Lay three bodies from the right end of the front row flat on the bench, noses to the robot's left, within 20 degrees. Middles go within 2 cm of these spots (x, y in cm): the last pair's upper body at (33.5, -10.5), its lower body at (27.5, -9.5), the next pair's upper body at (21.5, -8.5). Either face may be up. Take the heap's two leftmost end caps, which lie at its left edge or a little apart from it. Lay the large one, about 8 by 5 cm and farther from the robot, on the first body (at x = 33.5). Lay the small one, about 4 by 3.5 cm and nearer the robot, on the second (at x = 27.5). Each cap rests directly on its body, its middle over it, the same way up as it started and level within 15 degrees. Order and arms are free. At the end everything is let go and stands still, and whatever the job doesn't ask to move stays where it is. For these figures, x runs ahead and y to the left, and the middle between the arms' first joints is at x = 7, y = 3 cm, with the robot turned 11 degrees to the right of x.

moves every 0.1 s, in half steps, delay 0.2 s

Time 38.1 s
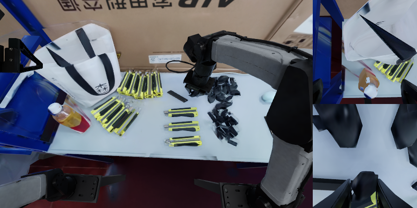C564 R537630322501600497589498454033 L413565310504589545600498495098

R434472374510368507490
R452490419510402507490
R466506451510430507490
R477518482509460508490
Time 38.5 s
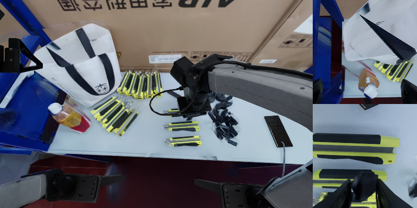C564 R528627296502600497599498516033 L413565310504589545600498495098

R484522499509478508490
R484510509510490507490
R484502512509494508490
R486494511508496507490
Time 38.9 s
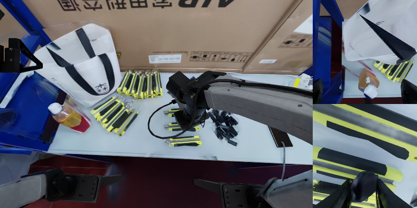C564 R527632290502600497593499537033 L413565310504589545600498495098

R487490510506496505490
R489490506505498504490
R491488504
R491488504
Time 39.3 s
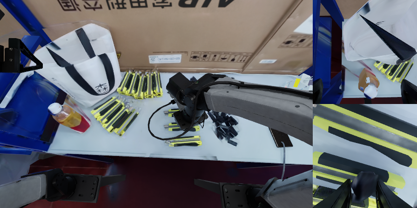C564 R526633291500600499592500538033 L413565310504589545600498495098

R492488503
R492490503
R492490503
R492490503
R495490504
R496494505
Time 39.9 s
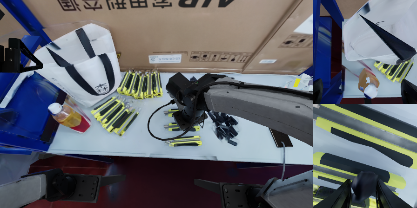C564 R525633291500600500592500539033 L413565310504589545600498495098

R498496504
R498498504
hold
hold
